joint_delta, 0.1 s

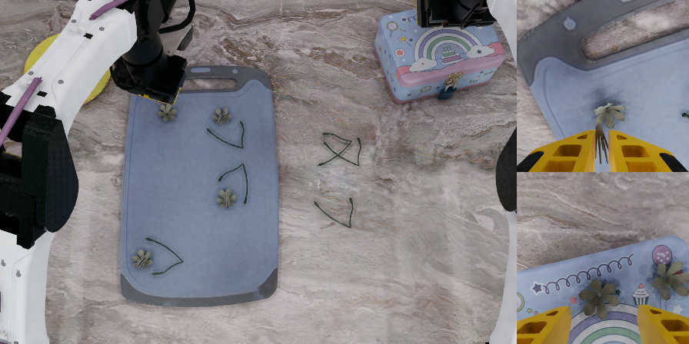R joints 3 135 126 -56 1 0, 556 -279 111, 40 0 -91, 4 -100 2, 45. L joints -18 133 117 -71 0 0, 441 163 64, 3 -1 -100, -30 -95 0, 8. Camera -1 -10 871, 36 2 -93, 1 -100 -2

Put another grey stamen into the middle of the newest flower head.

R501488495494494500501 L500502499501500499496
